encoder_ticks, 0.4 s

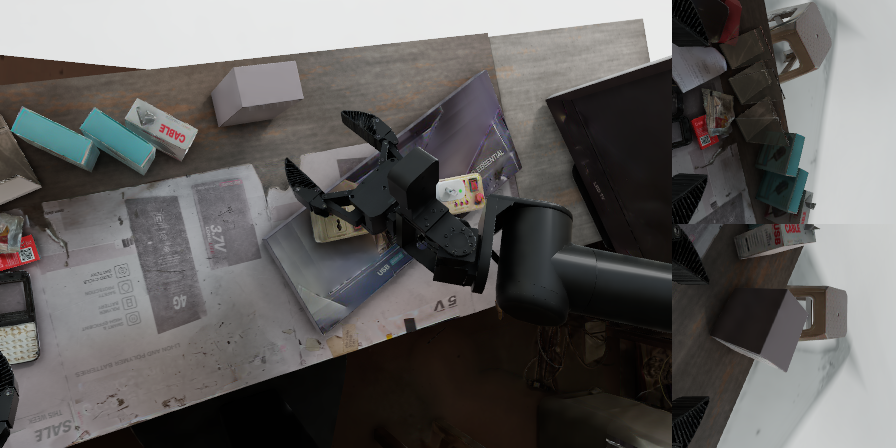R joints -28 -53 79 -109 -54 5 -34, 408 -93 80, 72 37 -58, 49 -87 4, 95. L joints 56 14 27 -134 15 21 -25, 267 348 152, 79 -19 -58, -25 -97 -2, 105. Camera 332 126 732, -6 -33 -94, -20 -92 33
1732,1449,2946,804,1437,2107,1665,95,2682,2203,2355,527,2214,2287,1764,105

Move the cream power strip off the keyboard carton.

1629,1346,2967,723,1437,2273,1826,95,2682,2203,2355,527,2214,2287,1764,105
